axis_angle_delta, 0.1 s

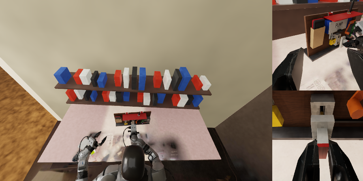R 376 33 47, 89 13 -43, 14 -99 0, 12. L 235 264 179, 86 -51 -4, -51 -86 1, 59. Camera -69 12 1021, 70 1 -72, 4 -100 3

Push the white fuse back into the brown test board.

right position: 0.6 0.0 0.0; rotation: 0.35 0.30 -0.89 0.5; gripper: 0.0
left position: 0.0 0.0 0.0; gripper: 6.0
